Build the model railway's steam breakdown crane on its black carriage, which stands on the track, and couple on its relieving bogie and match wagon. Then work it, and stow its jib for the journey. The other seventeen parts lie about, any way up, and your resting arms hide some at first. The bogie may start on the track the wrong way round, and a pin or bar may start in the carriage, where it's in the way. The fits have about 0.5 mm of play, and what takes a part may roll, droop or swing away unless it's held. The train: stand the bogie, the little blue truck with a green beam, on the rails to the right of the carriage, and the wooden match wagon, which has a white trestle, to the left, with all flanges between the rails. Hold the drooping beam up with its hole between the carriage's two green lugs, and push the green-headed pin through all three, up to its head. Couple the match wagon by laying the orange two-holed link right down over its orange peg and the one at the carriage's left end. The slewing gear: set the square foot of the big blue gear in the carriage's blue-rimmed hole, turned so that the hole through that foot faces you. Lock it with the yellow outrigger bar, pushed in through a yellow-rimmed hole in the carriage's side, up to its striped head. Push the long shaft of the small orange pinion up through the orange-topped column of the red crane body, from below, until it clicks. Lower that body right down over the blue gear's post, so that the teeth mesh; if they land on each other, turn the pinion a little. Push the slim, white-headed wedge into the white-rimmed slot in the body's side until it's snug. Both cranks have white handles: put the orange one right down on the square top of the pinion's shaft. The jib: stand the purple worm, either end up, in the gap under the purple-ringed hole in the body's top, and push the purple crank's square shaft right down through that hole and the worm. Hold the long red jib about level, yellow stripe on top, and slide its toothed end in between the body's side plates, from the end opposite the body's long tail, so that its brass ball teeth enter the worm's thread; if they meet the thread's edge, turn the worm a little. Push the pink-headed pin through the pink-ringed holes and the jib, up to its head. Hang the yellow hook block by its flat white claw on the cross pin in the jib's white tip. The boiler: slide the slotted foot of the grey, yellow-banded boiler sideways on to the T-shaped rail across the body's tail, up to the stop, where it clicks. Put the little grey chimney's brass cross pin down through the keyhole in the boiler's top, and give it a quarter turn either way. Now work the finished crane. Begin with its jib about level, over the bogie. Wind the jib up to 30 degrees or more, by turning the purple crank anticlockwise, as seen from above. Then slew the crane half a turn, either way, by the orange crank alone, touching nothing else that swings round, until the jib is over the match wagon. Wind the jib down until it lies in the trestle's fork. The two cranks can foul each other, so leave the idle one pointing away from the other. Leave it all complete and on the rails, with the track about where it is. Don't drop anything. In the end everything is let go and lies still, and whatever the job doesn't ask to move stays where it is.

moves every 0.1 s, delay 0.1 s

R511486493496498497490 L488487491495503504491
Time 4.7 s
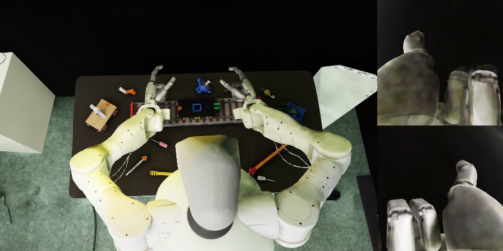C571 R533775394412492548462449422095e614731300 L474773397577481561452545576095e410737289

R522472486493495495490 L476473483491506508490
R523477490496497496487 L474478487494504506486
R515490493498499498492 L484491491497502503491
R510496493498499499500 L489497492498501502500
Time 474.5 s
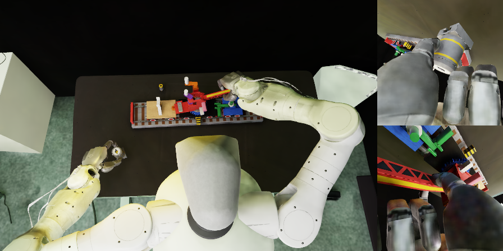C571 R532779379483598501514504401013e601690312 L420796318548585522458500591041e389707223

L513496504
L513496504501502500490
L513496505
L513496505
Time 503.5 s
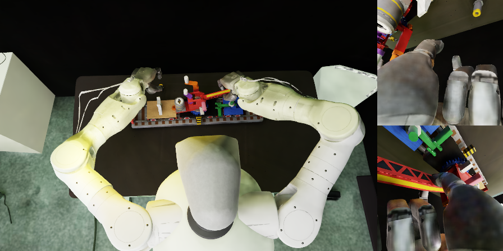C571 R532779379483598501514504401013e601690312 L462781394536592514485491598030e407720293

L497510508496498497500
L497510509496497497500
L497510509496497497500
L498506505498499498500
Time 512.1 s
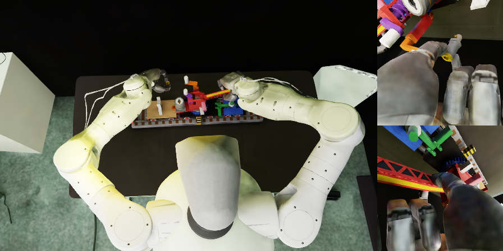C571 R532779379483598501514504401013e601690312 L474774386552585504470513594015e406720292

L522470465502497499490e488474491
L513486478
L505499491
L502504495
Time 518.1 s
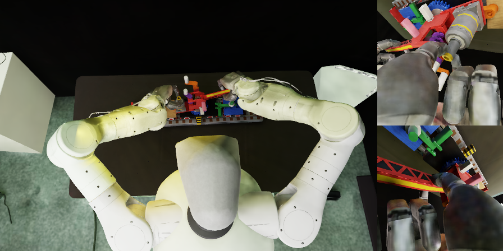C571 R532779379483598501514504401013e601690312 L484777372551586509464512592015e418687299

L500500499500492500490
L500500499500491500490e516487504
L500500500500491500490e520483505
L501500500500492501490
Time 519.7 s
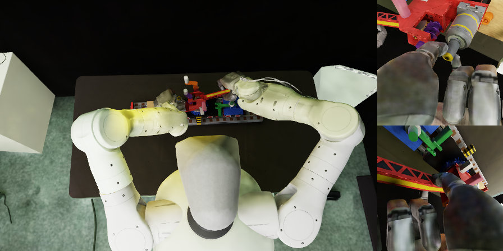C571 R532779379483598501514504401013e601690312 L484777372540586532424512564015e439677304

hold
hold
L500500500500500500514
hold
hold
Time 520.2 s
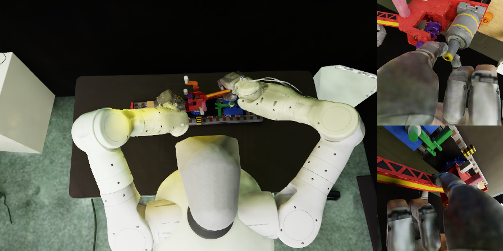C571 R532779379483598501514504401013e601690312 L484777372540586532424512563023e439677305

L500500500500500500492
L500500500500500500491
hold
hold
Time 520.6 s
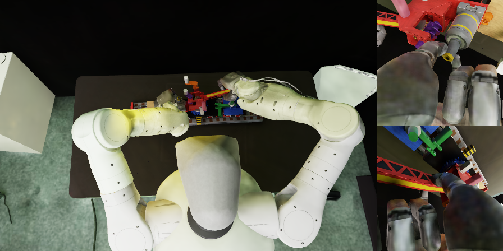C571 R532779379483598501514504401013e601690312 L484777372540586532424512563016e439677305

hold
hold
L500500500500500500513
L500500500500500500513
L500500500500500500507
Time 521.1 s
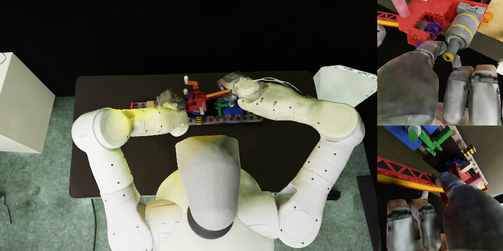C571 R532779379483598501514504401013e601690312 L484777372540586532424512563026e439677305

hold
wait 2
L500500500500506500500
L500500500500512500500
L500499500500514499500
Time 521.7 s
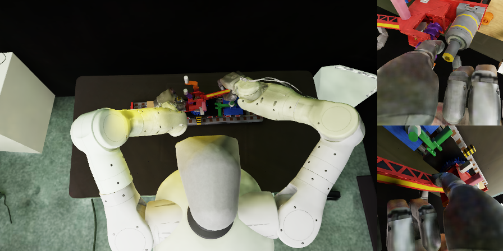C571 R532779379483598501514504401013e601690312 L484778372542586528429512570026e439676304

L500499500500515499500e502491495
L499499500500515500500e505491496
L500499501501515500500
L500500501500515500500
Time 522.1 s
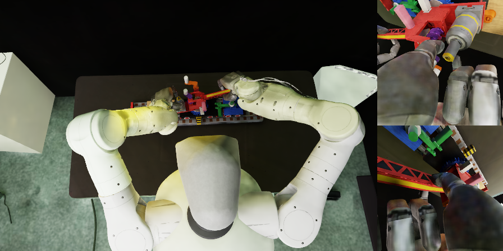C571 R532779379483598501514504401013e601690312 L484777372548586518447512584027e437674302

L500500500500515500500
L500499500500515500500
L499499500500515500500
L500499501500515500500
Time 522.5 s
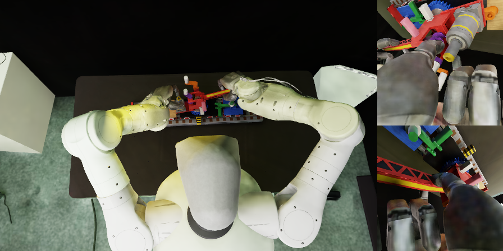C571 R532779379483598501514504401013e601690312 L484777372551586506467512594027e435675302

L500500500500515499500
L500501500500515499500
L499500500500515500500
L500500500500508500500
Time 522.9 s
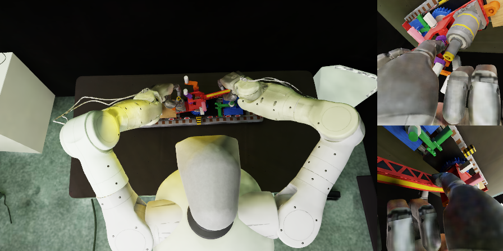C571 R532779379483598501514504401013e601690312 L485777372551586495490512599027e433676302

hold
hold
hold
hold
L500500500501500500479
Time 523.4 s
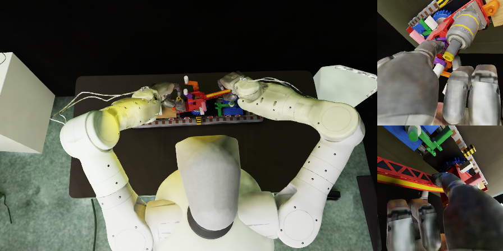C571 R532779379483598501514504401013e601690312 L485777372551586494491513599027e433676302

L500500500500500500479
L499500500500500500494
hold
hold
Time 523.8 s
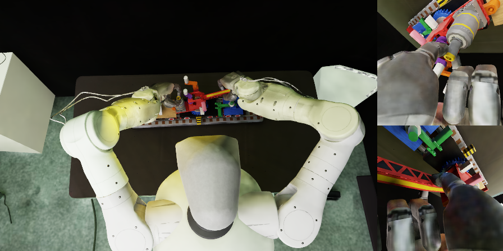C571 R532779379482598501514504401013e601690312 L485777372552586494491512599013e433676302

hold
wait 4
L500500500500496500490
L500500500500492500490
L500500500500491500490
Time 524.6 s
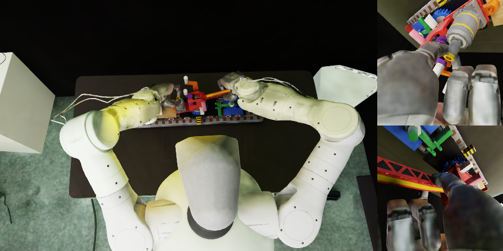C571 R532779379482598501514504401013e601690312 L484777372552586497485512598013e433676302

L500500501500491500490
L500500501500491501490
L500500500500491501490
L500500500500491500490
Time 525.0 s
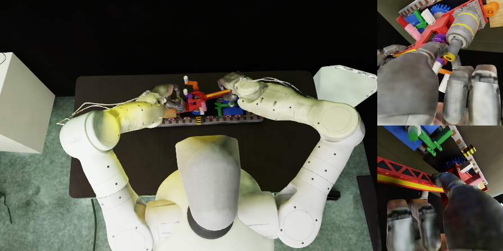C571 R532779379482598501514504401013e601690312 L484777372551586504473512595013e434675302

L500500500500491500490
L500500501500490500490
L500500501499490500490
L500500500500491500490
